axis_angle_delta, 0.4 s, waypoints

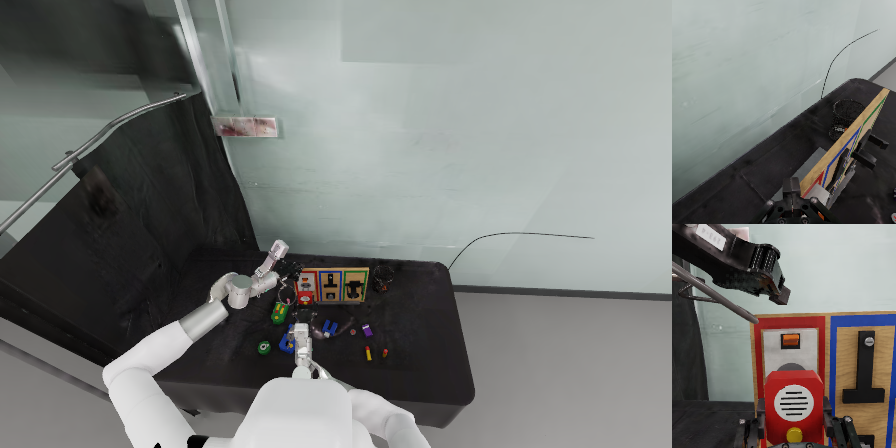R 508 81 166, 98 9 19, 9 -100 0, 50. L 580 99 277, 71 -58 -40, -64 -77 -2, 0. Camera -41 -64 1186, 67 5 -74, 8 -100 1

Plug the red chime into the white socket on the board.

right position: 0.9 0.1 0.2; rotation: 0.34 -0.92 -0.19 0.2; gripper: 3.5
left position: 0.0 -0.1 -0.9; rotation: 0.80 -0.47 -0.38 0.2
